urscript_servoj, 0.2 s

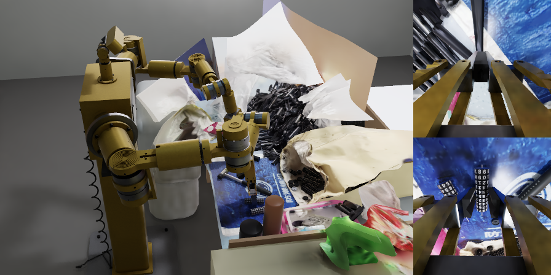R joints 6 71 -8 -70 87 85 -103, 479 -225 23, 17 -2 -98, 18 98 1, 20. L joints -5 99 8 -56 -85 91 -37, 488 94 32, 23 12 -97, -66 -71 -24, 0. Camera 111 -1490 1211, 11 82 -56, 99 -14 0
servoj([0.1130, 1.2402, -0.1336, -1.2283, 1.5246, 1.4922, -1.7944]) # right
rq_move(198) # right
servoj([-0.0873, 1.7302, 0.1423, -0.9812, -1.4764, 1.5917, -0.6456]) # left
rq_move(255) # left

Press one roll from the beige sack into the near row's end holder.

rq_move(255) # right
servoj([-0.0857, 1.7314, 0.1367, -0.9809, -1.4808, 1.5896, -0.6417]) # left
